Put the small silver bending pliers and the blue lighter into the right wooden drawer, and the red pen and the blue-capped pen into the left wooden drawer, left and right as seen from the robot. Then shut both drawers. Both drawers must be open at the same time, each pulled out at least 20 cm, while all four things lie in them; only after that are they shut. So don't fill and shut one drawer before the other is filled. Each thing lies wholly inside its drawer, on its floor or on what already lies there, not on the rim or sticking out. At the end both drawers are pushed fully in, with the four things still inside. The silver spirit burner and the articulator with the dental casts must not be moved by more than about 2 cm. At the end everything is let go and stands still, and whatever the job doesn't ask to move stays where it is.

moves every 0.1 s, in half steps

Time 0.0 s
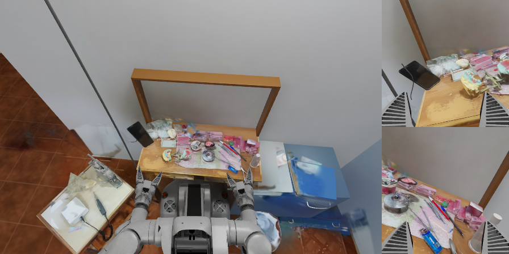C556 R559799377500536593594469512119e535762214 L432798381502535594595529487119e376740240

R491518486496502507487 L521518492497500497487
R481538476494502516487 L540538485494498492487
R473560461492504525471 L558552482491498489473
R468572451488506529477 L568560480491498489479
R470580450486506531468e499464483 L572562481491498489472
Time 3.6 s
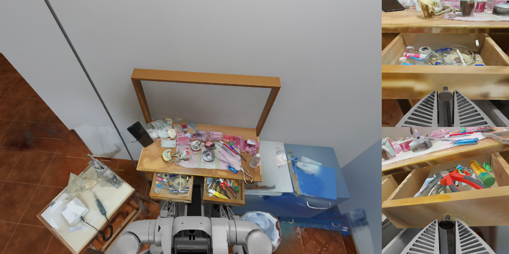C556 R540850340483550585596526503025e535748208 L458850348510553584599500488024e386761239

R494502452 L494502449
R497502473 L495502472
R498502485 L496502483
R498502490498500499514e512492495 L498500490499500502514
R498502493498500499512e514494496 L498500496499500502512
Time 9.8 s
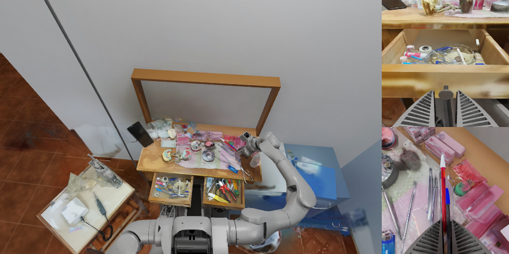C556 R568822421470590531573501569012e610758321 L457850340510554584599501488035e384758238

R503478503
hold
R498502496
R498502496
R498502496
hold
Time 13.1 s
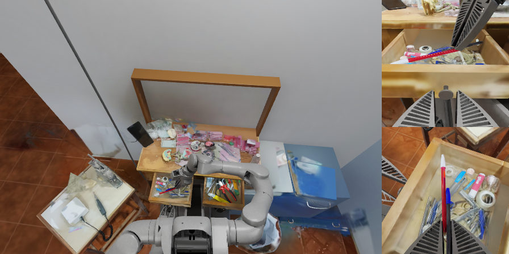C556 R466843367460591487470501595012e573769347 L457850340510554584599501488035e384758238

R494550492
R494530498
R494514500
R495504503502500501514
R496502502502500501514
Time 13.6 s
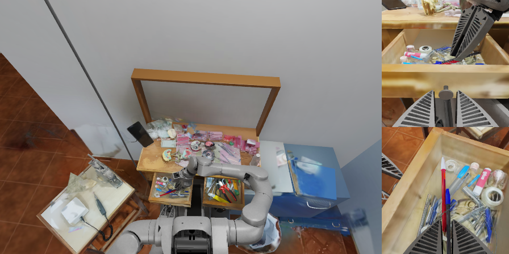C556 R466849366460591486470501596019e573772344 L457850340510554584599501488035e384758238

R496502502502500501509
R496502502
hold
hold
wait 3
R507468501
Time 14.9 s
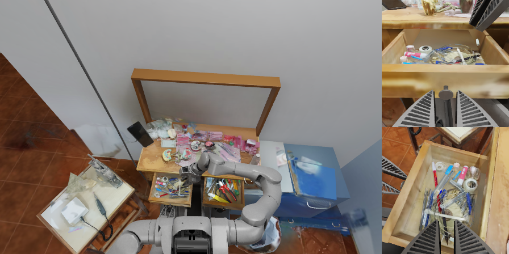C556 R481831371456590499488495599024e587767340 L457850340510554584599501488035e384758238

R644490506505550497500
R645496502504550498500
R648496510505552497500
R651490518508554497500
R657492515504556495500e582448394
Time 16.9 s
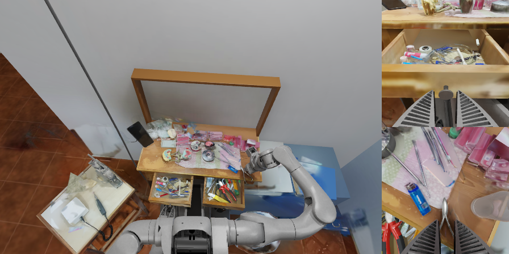C556 R576819387489596525593501537024e620743304 L457850340510554584599501488035e384758238

hold
hold
R495522503
R492544506498502499500
R491550508
R489536519
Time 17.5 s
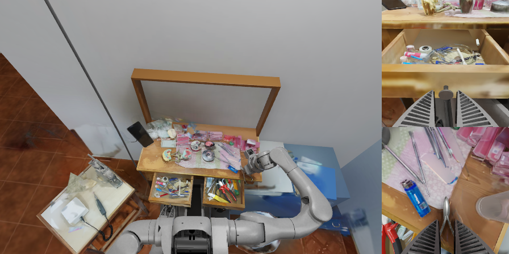C556 R575826387490597523593500537024e619748305 L457850340510554584599501488035e384758238

R492530515
R493528508
R496520505e500502500
R494514500e503494497
R501498508
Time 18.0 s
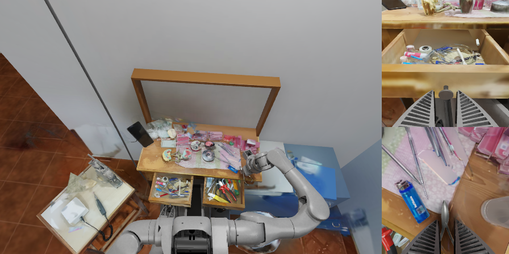C556 R574832388490597524593501536024e618751306 L457850340510554584599501488035e384758238

R500498506
R499498504502500501476
R499498504502500501477
R500488503500500500485
R500478503501500498486
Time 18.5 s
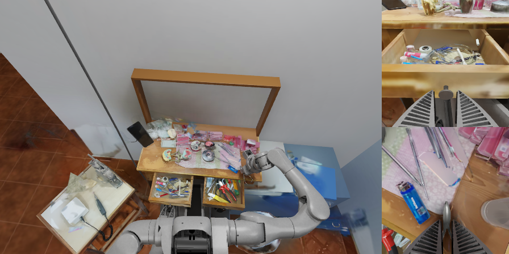C556 R574831389490597524593501536016e618751306 L457850340510554584599501488035e384758238

R504448501501500498486
R505426494
R510448504
R508480507
hold
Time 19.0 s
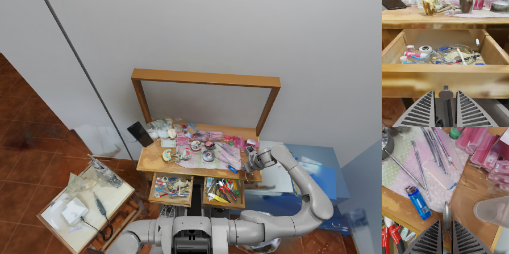C556 R574821389490597524593500536016e620745307 L457850340510554584599501488035e384758238

hold
hold
hold
R471506485500494500490
R440512471500488500490
R407518461502484501490
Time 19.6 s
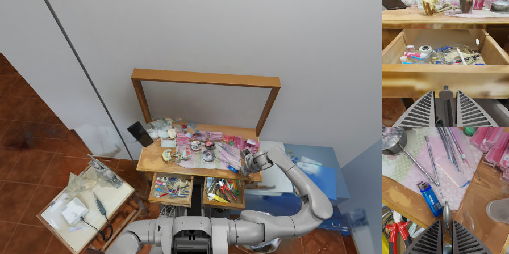C556 R566823384489597523591500542016e619746308 L457850340510554584599501488035e384758238

R385518455502480501490
R376518450502478501490
R374512459503476503490e489496543
R373504466506478502490
R373492482510478501490
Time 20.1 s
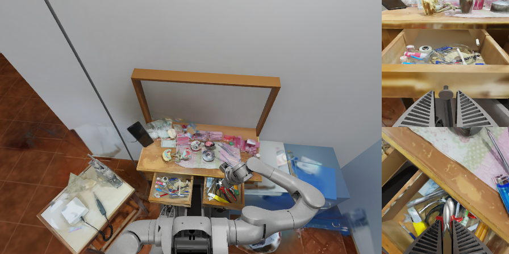C556 R538832367485598516582503558016e616749315 L457850340510554584599501488035e384758238

R384506489511480502490e475470577
R393522494511482502490e468486573
R431542506509490502490
R468562512506496502490
R490566499
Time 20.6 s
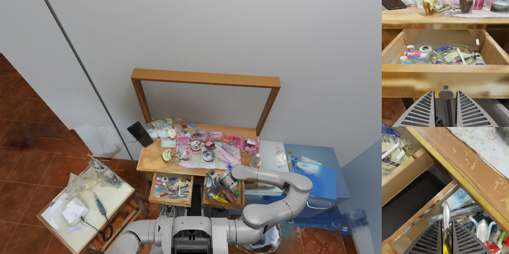C556 R523841366483596521576499565016e612749325 L457850340510554584599501488035e384758238

R494556489
R495534493
R495518496e500492506
R497506500499502502514e501484508
R495492514503502503511
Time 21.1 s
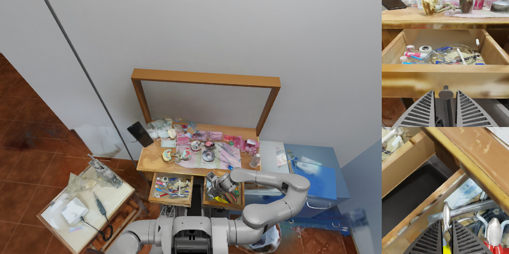C556 R522849364483597519576501565020e611751325 L457850340510554584599501488035e384758238

R495496509502500501509
R497500503
hold
hold
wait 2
R503470497
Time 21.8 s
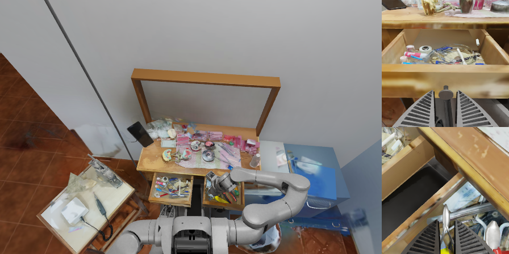C556 R522848364482597519576501565024e612750324 L457850340510554584599501488035e384758238

R505442494
R528420514504498498500
R547414525504496498500
R577428543503490497500
R599446557504486495500
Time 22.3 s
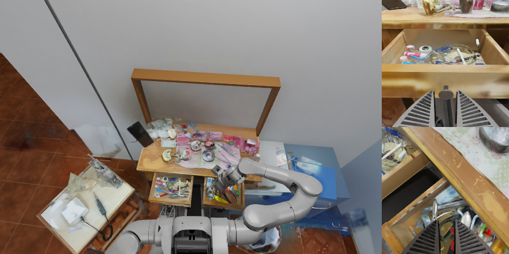C556 R532831368482597518571500570024e616740320 L457850340510554584599501488035e384758238

R613456565504486495508
R614458557501486496508
R614458552500488500504
R595464543497490503500
R574472530496492502500e508496473
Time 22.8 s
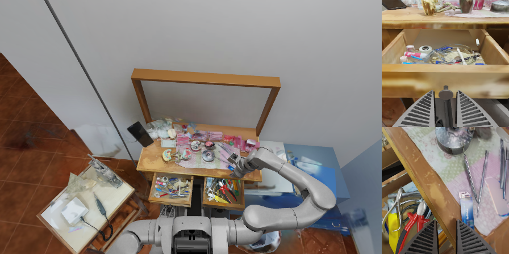C556 R554823381480596518563498578031e620735312 L457850340510554584599501488035e384758238

R548482515
R519502493
R507502495503502505500
R526490510505498507500e501552469
R548482521506494508500e500562452
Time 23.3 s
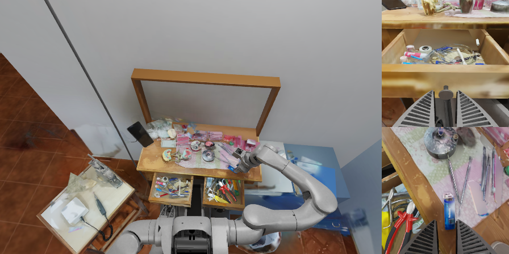C556 R560816388479596521561496579031e621736310 L457850340510554584599501488035e384758238

R546510487496496507500e499560449
R538522469492496506500e501548453
R529522464490498505500e500534460
R520526462490498502500e501522469
R509534463490498502500
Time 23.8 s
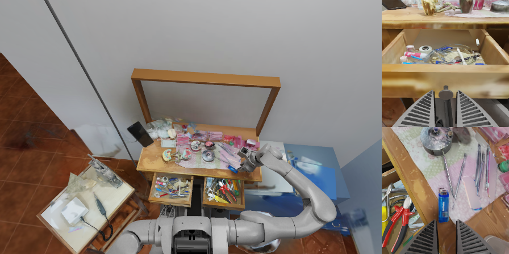C556 R565816387476595519560499580031e621742305 L457850340510554584599501488035e384758238

R500520482
R499512492
hold
hold
hold
R489520509500502500500
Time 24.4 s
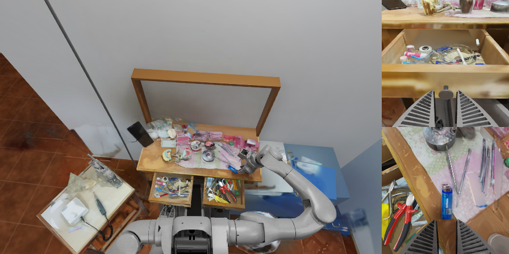C556 R565819386476595517560501580031e620744304 L457850340510554584599501488035e384758238

R483542517
R477542520
R481538518
R488530514
R493526508
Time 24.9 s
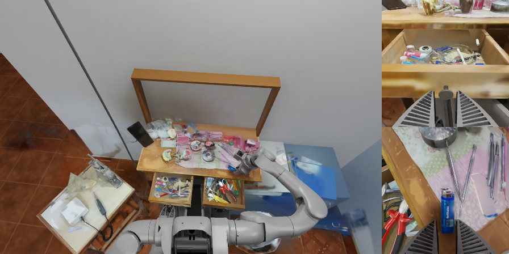C556 R561829389475595517560501580031e617753308 L457850340510554584599501488035e384758238

R498516506
R499510504
R500508503
R500504503
R502500501501502498479
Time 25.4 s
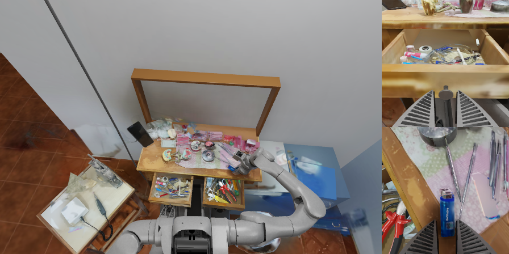C556 R561831389476595518560501580025e617755308 L457850340510554584599501488035e384758238

R502500501501502498479
R500490497498500499492
R500478500500500500493
R504446501501500498493
R507426495
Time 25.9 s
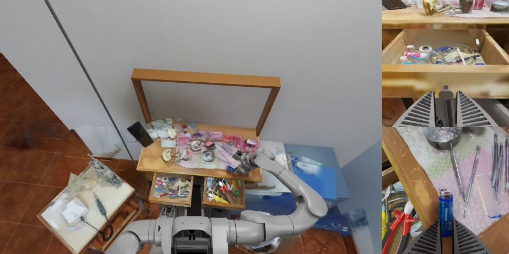C556 R560828387475596515560503580019e617752310 L457850340510554584599501488035e384758238

R517440514505502497490
R515468519507502498490
R505494504
R502496504
hold
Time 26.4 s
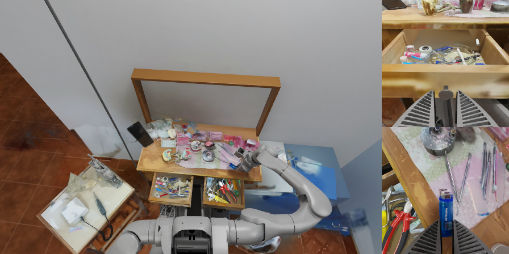C556 R562820389476595517560501580018e619745310 L457850340510554584599501488035e384758238

hold
R489496477497508495490
R477492451491516489490
R469466441492528482490e499398550
R452456421487538475490e490406563
R438460398491558474490e493422542
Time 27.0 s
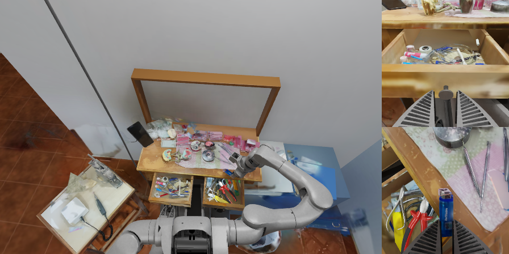C556 R553824379479597513567505574018e619737315 L457850340510554584599501488035e384758238

R430474370491578471490e496394526
R427494343489598470490e487336542
R445502335490618462490e459288586
R480534331489622467490e464316575
R535572329488622468490e470362562
